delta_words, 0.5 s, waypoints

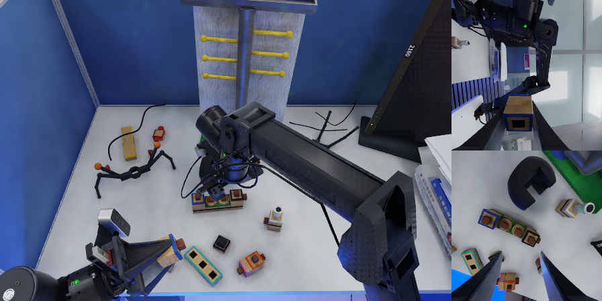R 19 598 399, -4 98 20, 83 -7 55, 57. L -80 445 184, 91 -16 38, -16 -99 -5, 31. Camera 703, 1 76 65, 100 -1 0

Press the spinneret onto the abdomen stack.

R left 16 down 4 near 68 tipnear 7 ccw 20 tipright 4 open 1 L right 0 tipaway 0 close 31
